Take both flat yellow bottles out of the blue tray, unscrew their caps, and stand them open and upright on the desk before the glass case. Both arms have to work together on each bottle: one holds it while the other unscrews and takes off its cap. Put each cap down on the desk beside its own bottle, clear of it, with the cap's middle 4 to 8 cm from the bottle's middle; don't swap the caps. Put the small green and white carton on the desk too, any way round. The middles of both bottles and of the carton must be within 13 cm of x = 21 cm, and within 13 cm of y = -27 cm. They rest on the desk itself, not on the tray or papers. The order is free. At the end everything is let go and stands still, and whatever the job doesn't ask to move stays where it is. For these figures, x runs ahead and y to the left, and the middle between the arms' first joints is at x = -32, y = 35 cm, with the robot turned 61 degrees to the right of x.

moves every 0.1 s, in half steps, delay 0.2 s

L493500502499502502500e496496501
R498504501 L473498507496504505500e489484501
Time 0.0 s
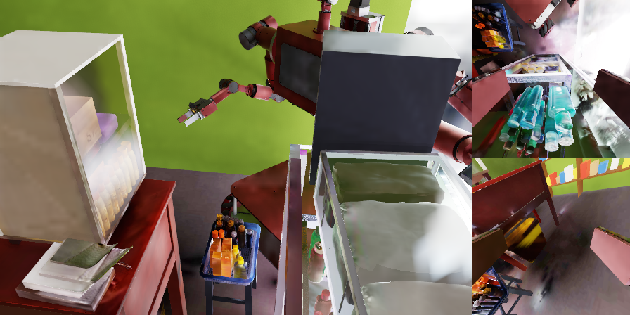C534 R435707621423535447456531584092e553708703 L593642451500600500599500483092e645609414

R498504501 L446494513493508510500e476462503
L424490519487516515500e467444507
L405484525482520518500e459426513
L392478529479524521500e456408523
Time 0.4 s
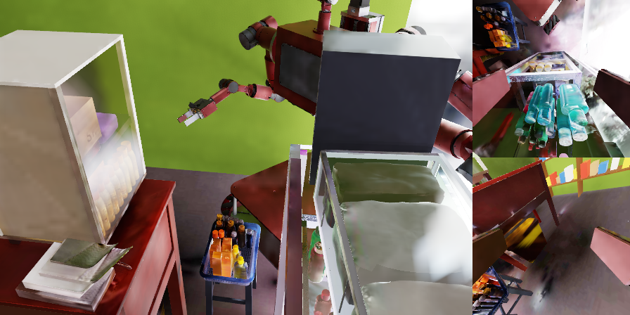C534 R435707621423535447456531584092e553708704 L582640454492600494597506475092e640601416

L385472531474530524500e459396534
L386468534470532525500e464384546
L390466535468536524500e472378561
L399464533465538521500e480376575
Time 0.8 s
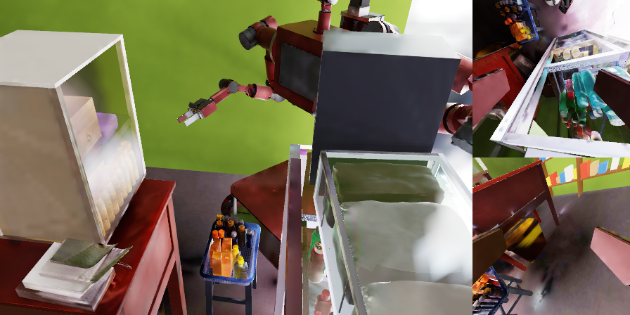C534 R435707621423535447456531584092e553708704 L557635461472594479587515453092e631579423

L412464531461538518500e489378588
L426464526463538514500e501386598
L441468523464536510500e510398603
L456474516467532507500e514412604
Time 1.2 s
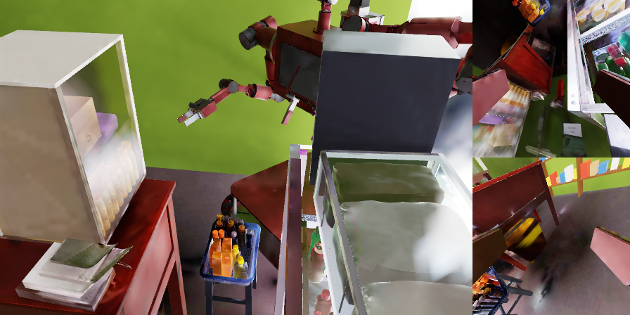C534 R435707621423535447456531584092e553708704 L537627468452581466567508426092e628554441

L469476512470528504500e519426599
L481478509475522501500e520442589
L488484505479518500500e518458574
L495490503485512500500e515472554
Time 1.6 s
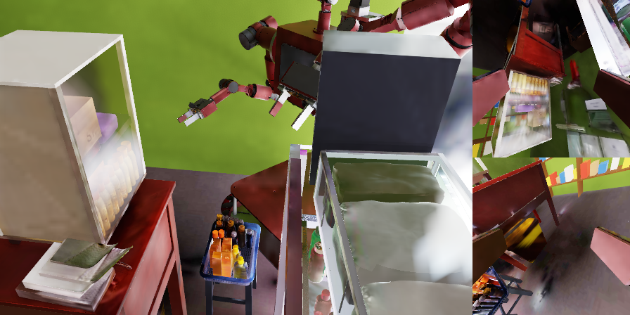C534 R435707621423535447456531584092e553708704 L529621471442570460549491413092e631537461

L500496500494506500500e510486530
Le506496508
hold
hold
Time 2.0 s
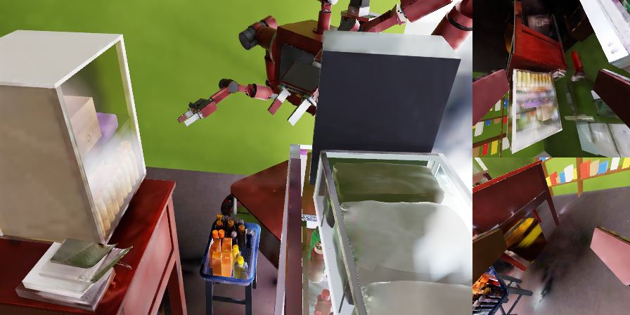C534 R435707621423535447456531584092e553708704 L528620471439567458544484412092e633532470

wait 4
L496504499e491498502
L484516491499498498500e469498506
L472534481495494494500e440498507
L461554476494492492500e410502509
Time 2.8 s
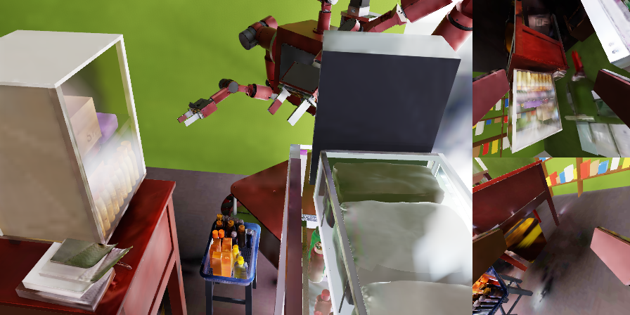C534 R435707621423535447456531584092e553708704 L527621470440568458544484412092e629532471

L450574473494492492500e386510511
L443594473493494490500e364522515
L440616478489496486500e346538520
L439636488489500486500e332556526
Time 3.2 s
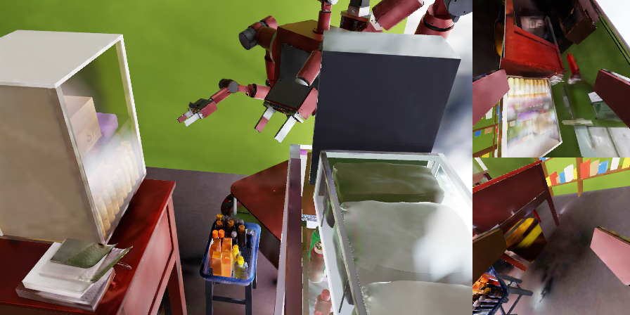C534 R435707621423535447456531584092e553708704 L516636465446568451549477416092e607535474

L443658502489506486500e330578532
L449678518489512486500e330602540
L461690541494520486500e340620547
L477702566498524485500e354636558
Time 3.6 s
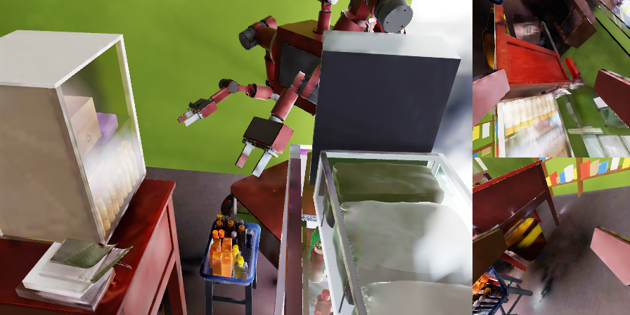C534 R435707621423535447456531584092e553708704 L503669465450569447544467416092e573551481

L493706588501528484500e372650567
L514706608504532485500e393656575
L535700625511534484500e416654582
L552684636515536484500e440644585
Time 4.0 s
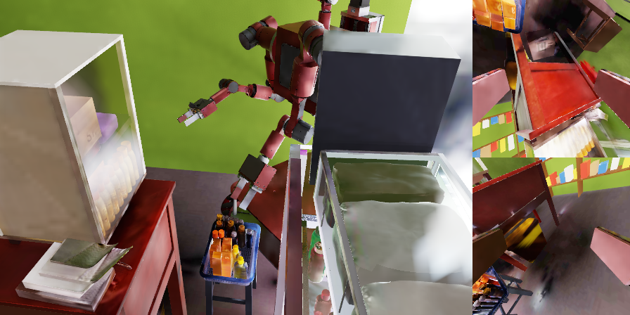C534 R435707621423535447456531584092e553708704 L500712482448574458523465409092e545580494

L567662640517534484500e461632584
L575638636517530484500e477618579
L576612624517526486500e490598572
L570586604514520487500e499576562
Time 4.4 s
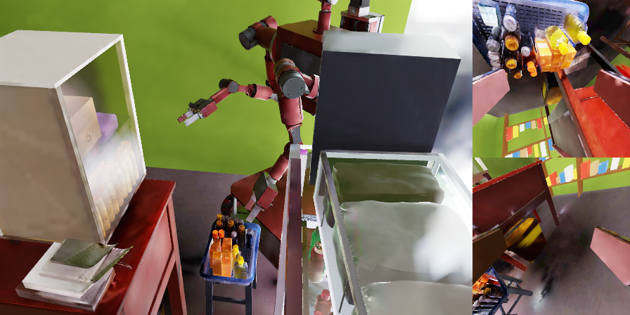C534 R435707621423535447456531584092e553708704 L513747511449584480497475403092e535607511

L555560576511516491500e502554544
L533534545507510496500e501532525
L514512517e502512509
L503502503
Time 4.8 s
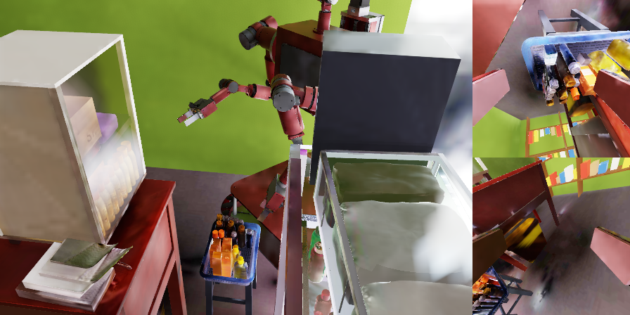C534 R435707621423535447456531584092e553708704 L524761528453588494484485403092e534620521

hold
hold
hold
L483526487500498500460
L466554473500498500460
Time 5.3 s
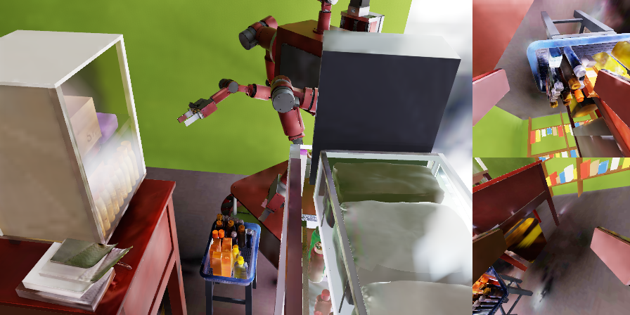C534 R435707621423535447456531584092e553708704 L524761529453588494484485403092e534624521

L466564480501498498481
L469564491501500498493
L478548496
L488534499
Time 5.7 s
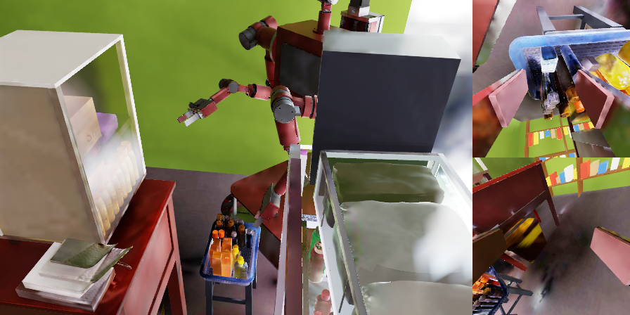C534 R435707621423535447456531584092e553708704 L516773525453588494484485402050e534631518

L494518500
L500504500
hold
hold
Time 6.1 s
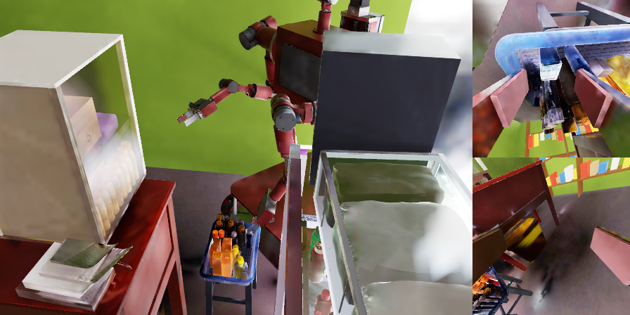C534 R435707621423535447456531584092e553708704 L515778525453588494484485402049e534636517

L494516498
L488530499500502500500
L487532500
L489528503
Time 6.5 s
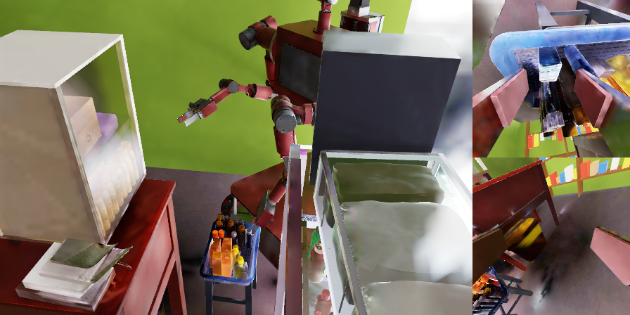C534 R435707621423535447456531584092e553708704 L513781524453588494484485403049e535638517

L490526505
L488528505
L493516502
hold
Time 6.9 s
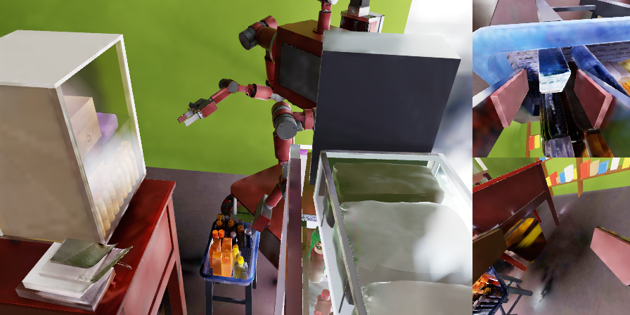C534 R435707621423535447456531584092e553708704 L510787525453588494483485403049e536643517

hold
hold
L500500500500500500460
L502500501500500500460
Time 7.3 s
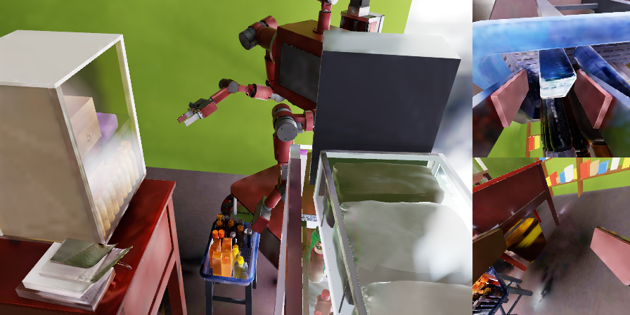C534 R435707621423535447456531584092e553708704 L510787525453588495483485403049e536644517

L500500500500500500473
L500500500500500500474
L500500500500500500474
L508472500
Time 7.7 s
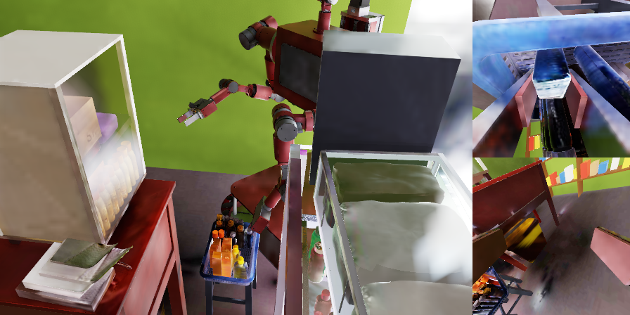C534 R435707621423535447456531584092e553708704 L510787525453588494483485403027e536643517

L516444501
L513434500
L515434500
L516420494
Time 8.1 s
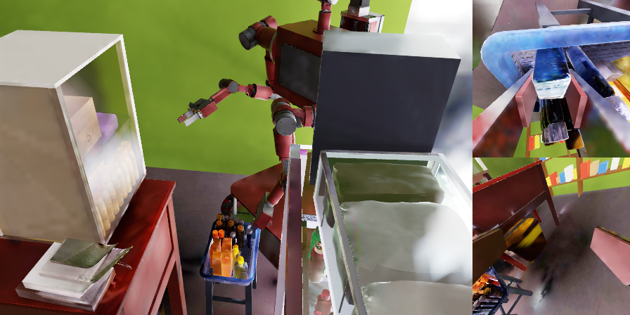C534 R435707621423535447456531584092e553708704 L514778525454589494483485403027e535635517

L524406488
L512394472499498502490
L499388462499496502490
L470396445501490504490
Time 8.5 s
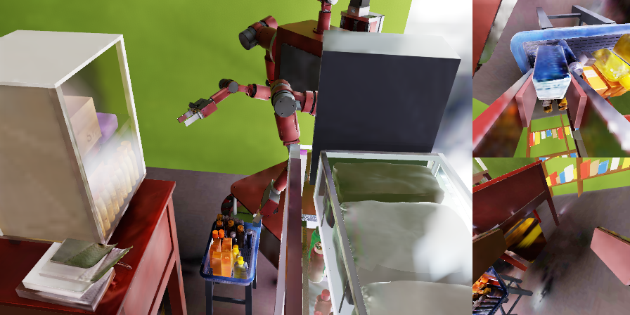C534 R435707621423535447456531584092e553708704 L519759522454589494484485403026e534618515

L446408434503486505490
L441412431501484504490
L442412429501484504490
L441412431503484503490
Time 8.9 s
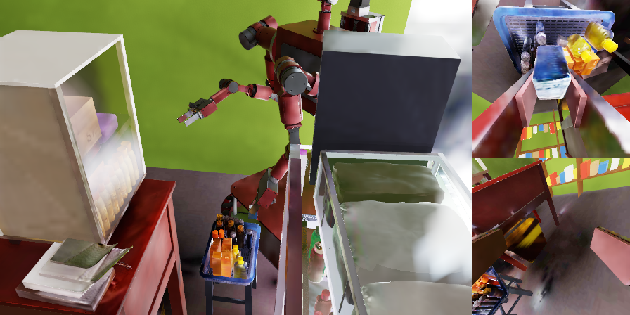C534 R435707621423535447456531584092e553708704 L510738509452587490493485401026e537596504

L441412431503484503490
L441412431501484504490
L441412431501484504490
L443412431503484505490
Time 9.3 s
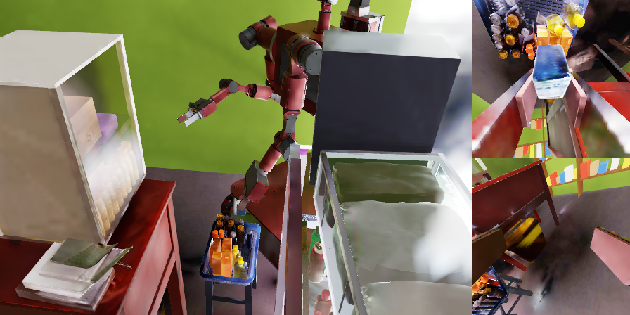C534 R435707621423535447456531584092e553708704 L498720495452587486505487401026e544579495

L443414431503484505490
L443414431501486502490
L442412433501486502490
L443414431503484505490
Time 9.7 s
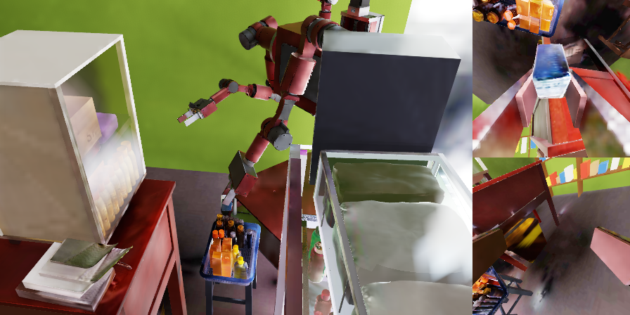C534 R435707621423535447456531584092e553708704 L485702480452586482517489402026e552566490

L443416431503484505490
L442422429501484502490
L438426426501484502490
L436434421503484505490
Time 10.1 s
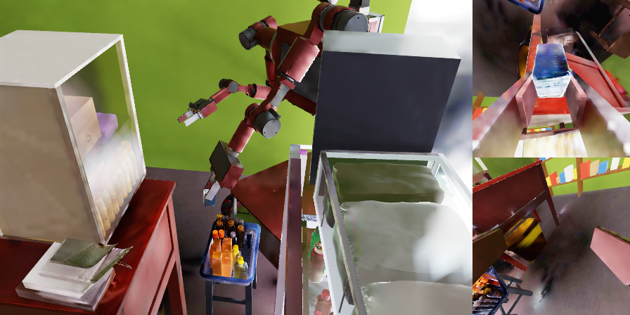C534 R435707621423535447456531584092e553708704 L472683465452585478529491405026e557560489

L434444418503484503490
L431458413503484503490
L428468410501484502490
L426476412501486502490
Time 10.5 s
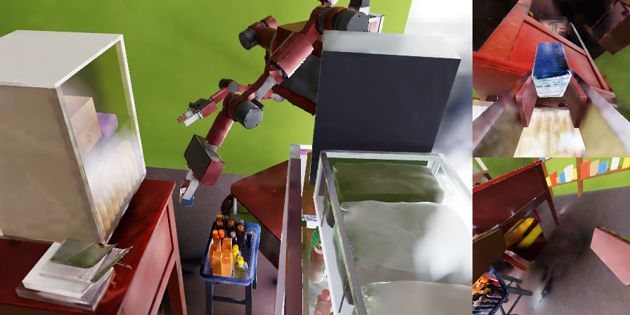C534 R435707621423535447456531584092e553708704 L457670447452584474540494409026e554565487

L425482414503486503490
L427496435503490505490
L425506455502494507490
L448516472503496505490
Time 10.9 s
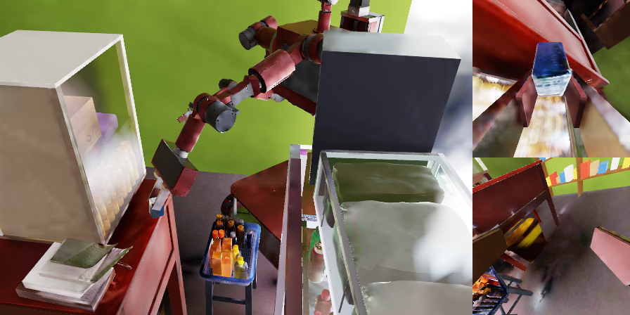C534 R435707621423535447456531584092e553708704 L440664429452583470549497413026e546582482

L467518486501498502490
L483510493
L498506499
hold
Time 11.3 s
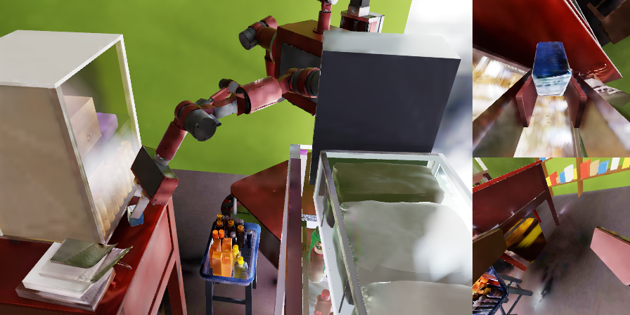C534 R435707621423535447456531584092e553708704 L432667426450582470551500414026e541597478

hold
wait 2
L502522499
L507542498
L506532500
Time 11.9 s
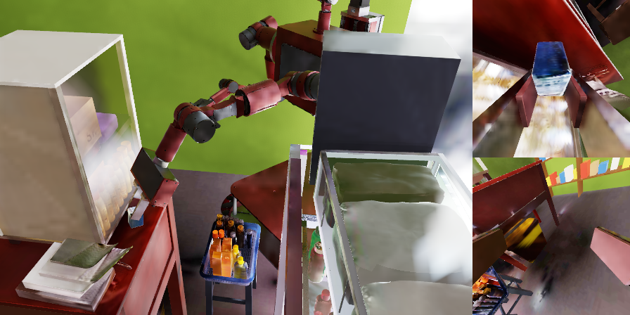C534 R435707621423535447456531584092e553708704 L432668425450581470552500414026e541599477

L502518501
L500516500
L498516499
L500510500
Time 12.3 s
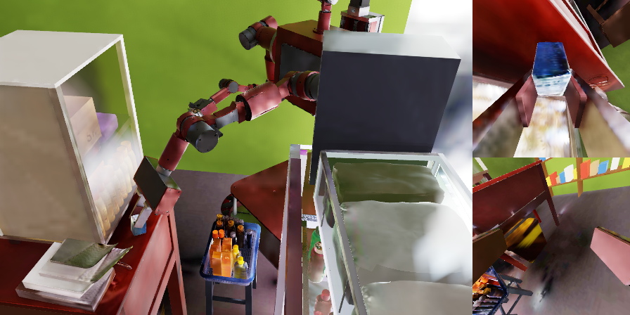C534 R435707621423535447456531584092e553708704 L433674425451582470552500414026e540599477

hold
hold
hold
hold
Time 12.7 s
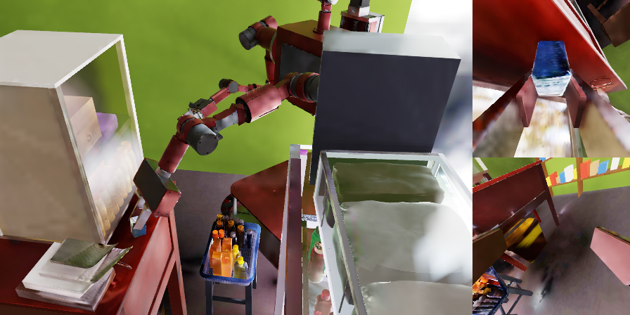C534 R435707621423535447456531584092e553708704 L432675425450581470551500414026e540600477

L500500500500500500519
L500500500500500500519
L500502500500500500509
hold
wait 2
